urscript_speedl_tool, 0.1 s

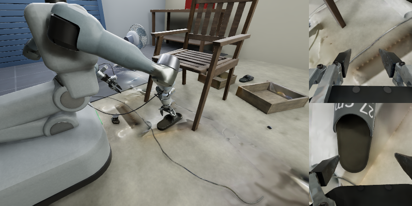R 103 693 846, 13 99 7, 75 -5 -66, 101. L -301 586 1104, 65 75 9, 3 9 -100, 51. Camera 783, 0 54 84, 100 0 0

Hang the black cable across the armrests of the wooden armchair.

speedl(in_tool([-0.114, 0.096, -0.007, -0.05, -0.13, -0.69]), a=5) # right
rq_move(1) # right
speedl(in_tool([-0.010, 0.017, 0.059, -0.23, -0.33, 0.34]), a=5) # left
rq_move(129) # left
